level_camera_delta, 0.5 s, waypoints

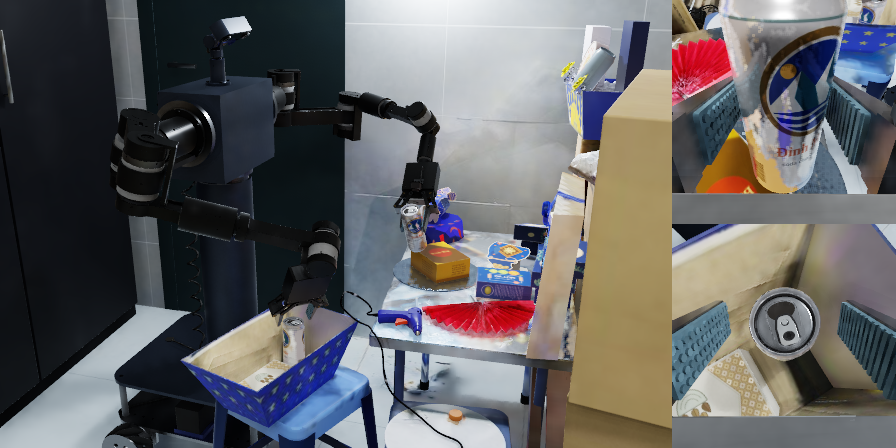R -103 800 1529, -23 83 51, 91 0 41, 72. L 210 667 1806, -20 61 -77, -93 12 34, 52. Camera 822, 0 34 94, 100 0 0

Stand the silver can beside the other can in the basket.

R500500500500500500501 L407515494510557506498
